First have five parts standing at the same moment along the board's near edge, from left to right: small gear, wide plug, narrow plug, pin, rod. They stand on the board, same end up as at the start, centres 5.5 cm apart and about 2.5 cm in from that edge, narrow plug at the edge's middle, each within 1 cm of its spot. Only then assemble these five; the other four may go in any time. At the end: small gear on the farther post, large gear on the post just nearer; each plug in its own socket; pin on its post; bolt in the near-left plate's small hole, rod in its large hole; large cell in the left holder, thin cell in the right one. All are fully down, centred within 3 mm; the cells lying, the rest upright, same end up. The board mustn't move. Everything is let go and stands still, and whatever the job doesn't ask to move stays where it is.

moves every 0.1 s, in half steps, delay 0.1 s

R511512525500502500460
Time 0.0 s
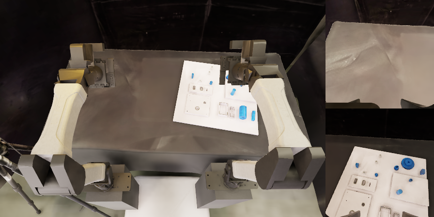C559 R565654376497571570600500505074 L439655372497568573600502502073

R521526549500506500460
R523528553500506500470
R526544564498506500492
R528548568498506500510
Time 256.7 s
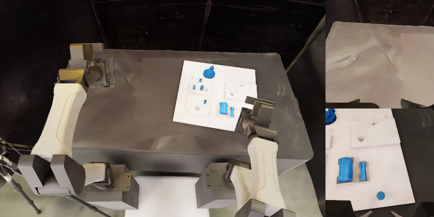C559 R583689341519575563596499472032 L439654372497568573600502502073

R503484516510500499500
R503490510
R502494502
hold
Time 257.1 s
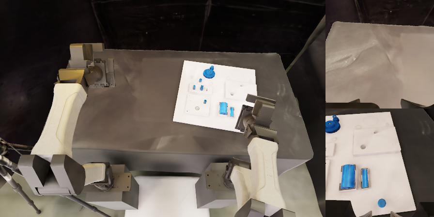C559 R584688344519572567596500473032 L439654372497568573600502502073

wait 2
R505508512
R509516523
R511518527
R509524521
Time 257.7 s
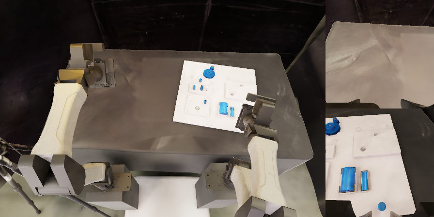C559 R584688346519571567596500473032 L439654372497568573600502502073

R507526512
R506528506
R504534502
R502536500
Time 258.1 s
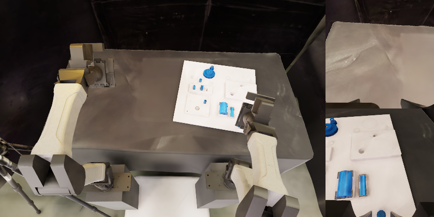C559 R585690348520570568596500472032 L439654372497568573600502502073

R500534500
R500532500
R500528498
R500522498
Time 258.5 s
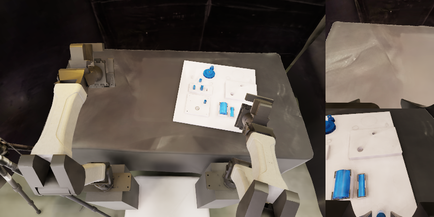C559 R586693349520570568596500472032 L439654372497568573600502502073

R498518496
R498518494
R498518492494498502500
R498520492494500502500
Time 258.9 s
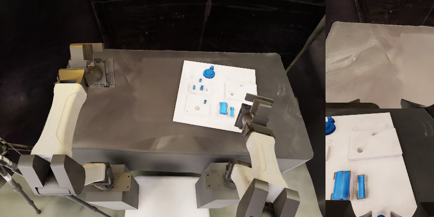C559 R586693350520570569596500472032 L439654372497568573600502502073

R498518492494500502500
R498512494
R498504498
hold
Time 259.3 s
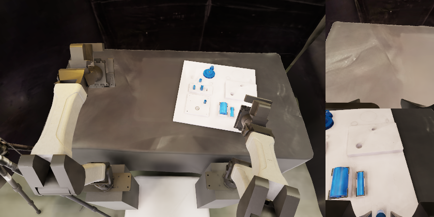C559 R586696349520572567596500472032 L439654372497568573600502502073

hold
R500500500500500500468
R500500500500500500468
R500500500500500500481
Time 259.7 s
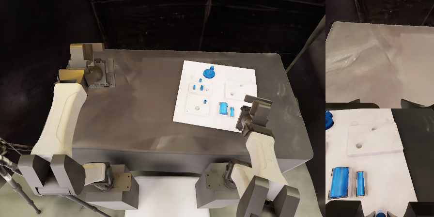C559 R586696349520572567596500472016 L439654372497568573600502502073

R500500500500500500488
R500500500500500500488
R500500500500500500488
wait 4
R500490500
R498480500
R498466500
R500452500
R477434513500492498490
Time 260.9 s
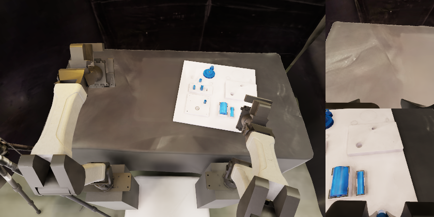C559 R585695348519572566596500472013 L439654372497568573600502502073

R453426523500486498490
R428438530496480498490
R426458528494486498490
R429478524490490497490
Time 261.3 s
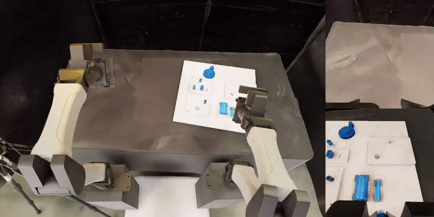C559 R577685354511571570599499485013 L439654372497568573600502502073

R455488511492498498490
R457486518494498498490
R450482527496496498490
R432482536496492498490
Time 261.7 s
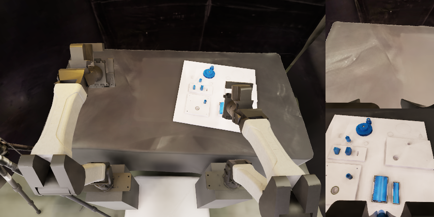C559 R566685357506574567600498493013 L439654372497568573600502502073

R448482531500494498490
R450484531502496498490
R446486537504494498490
R429488550504490498490
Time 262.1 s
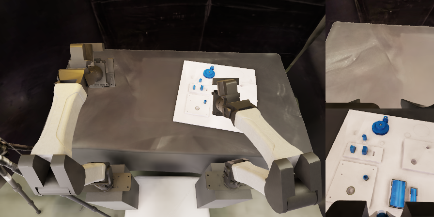C559 R556686361502577564600496502013 L439654372497568573600502502073

R441484545506492500490
R449486545508496500490
R456488542510500501490
R452492541510500501490
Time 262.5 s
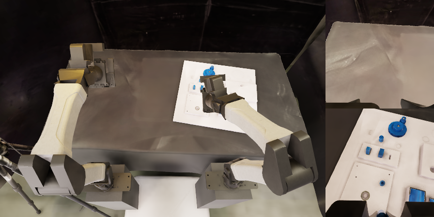C559 R547688365498579562599495509013 L439654372497568573600502502073

R456494540508500502490
R464488538510500503490
R470484536510502503490
R474482531510502503490
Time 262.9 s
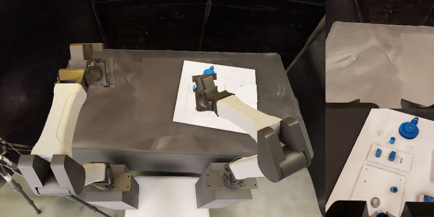C559 R541691368497579561599494512013 L439654372497568573600502502073

R480486527510504503490
R489490523510504503490
R493494520508504502490
R495500516508504502490
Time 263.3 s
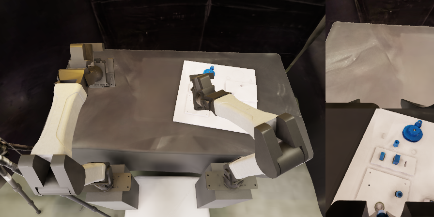C559 R539691370496578562599494513013 L439654372497568573600502502073

R495506512506504500490
R498508508
R500506504
R500502504
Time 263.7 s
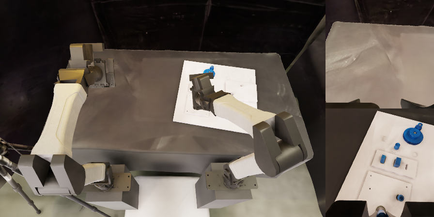C559 R538692371496577564599495513013 L439654372497568573600502502073

hold
hold
hold
hold
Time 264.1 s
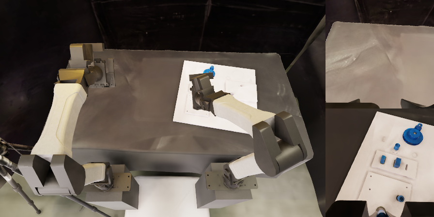C559 R538692371496576564599495512013 L439654372497568573600502502073

hold
hold
hold
hold
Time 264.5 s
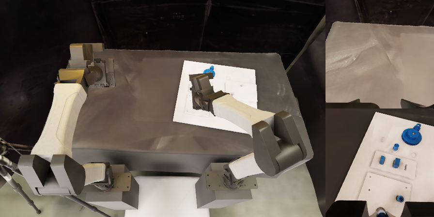C559 R538692371497576565599494511013 L439654372497568573600502502073

R500506498496498500490
R500512496494496500490
R500512496494496500490
R500510496494496500490
R500508496
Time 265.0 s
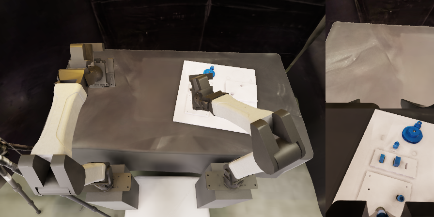C559 R538693371498577564599494511013 L439654372497568573600502502073

R500510496494498500490
R500510494494498500490
R500512494494496500490
R500514494492496498490
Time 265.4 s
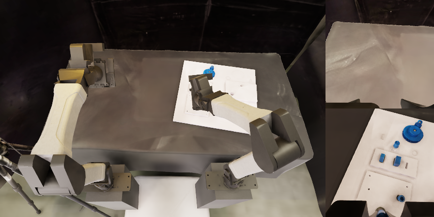C559 R538694371498577563599494511013 L439654372497568573600502502073

R502518492492496498490
R503520490490498497490
R505518488490498497490
R505516488490498497490
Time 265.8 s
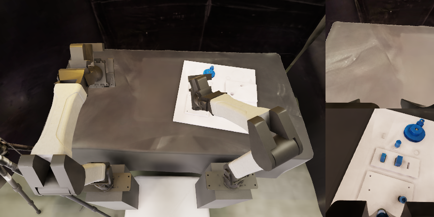C559 R538695372498578563599494511013 L439654372497568573600502502073

R507512488490498497490
R507512488490498497490
R500500500500500500490
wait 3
R502500500500500500517
R502500500500500500517
R500500500500500500516
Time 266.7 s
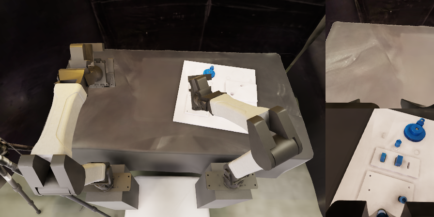C559 R538695372498578563599494511022 L439654372497568573600502502073

hold
hold
hold
hold
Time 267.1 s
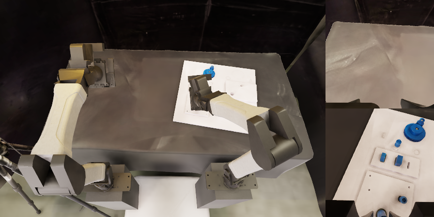C559 R538696372498578563599494511028 L439654372497568573600502502073

hold
R502484500
R502470500
R502448500
R500426500
R502406492506500504500
R507398476508500506500
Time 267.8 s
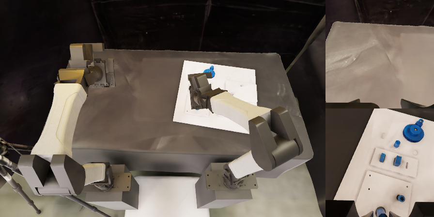C559 R538692372499579562599493511028 L439654372497568573600502502073

R519412449508500506500
R526428429506500506500
R526448429
R531472418500498504500
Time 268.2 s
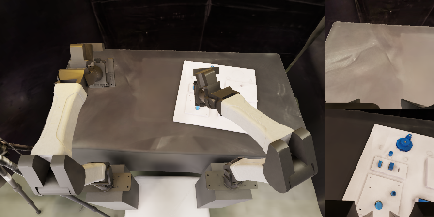C559 R540677367495573568599497510028 L439654372497568573600502502073

R535492412
R533500412496498502500
R526500421
R522504433
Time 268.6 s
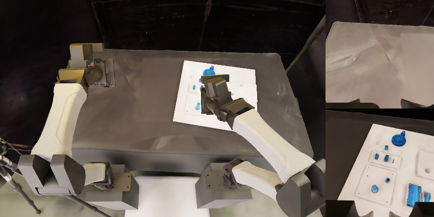C559 R544674356493571570599499511028 L439654372497568573600502502073

R519508441496500502500
R519512449
R519510455
R516506463
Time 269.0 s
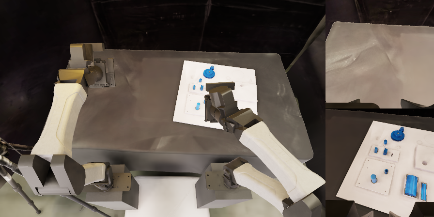C559 R547674349492571570599500511028 L439654372497568573600502502073

R514506467
R511506475
R509512480
R509516484
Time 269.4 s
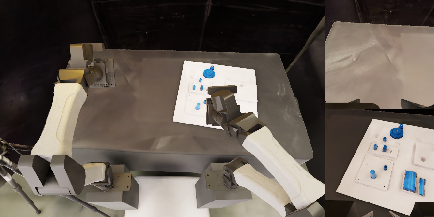C559 R548675346492571570599501511028 L439654372497568573600502502073

R507520486
R505512488
R502502492
R500494496
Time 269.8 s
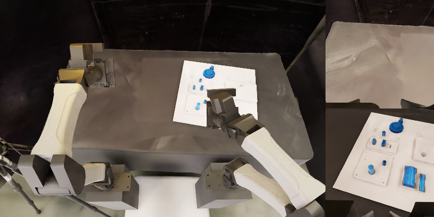C559 R548678344493573568599499511028 L439654372497568573600502502073

R502494498
R502494498
R502496498
hold
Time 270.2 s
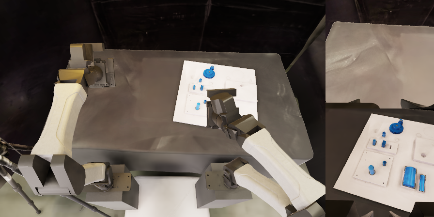C559 R548677344492572569599500511028 L439654372497568573600502502073

hold
hold
hold
hold
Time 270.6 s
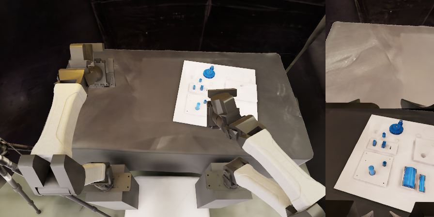C559 R548677344492572569599500511028 L439654372497568573600502502073

hold
hold
hold
hold
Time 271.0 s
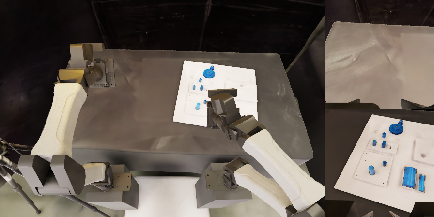C559 R548677344492572569599500511028 L439654372497568573600502502073

hold
hold
hold
hold
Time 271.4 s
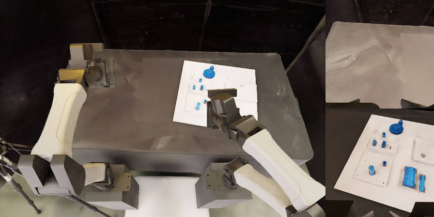C559 R548677344492572569599500511028 L439654372497568573600502502073

done
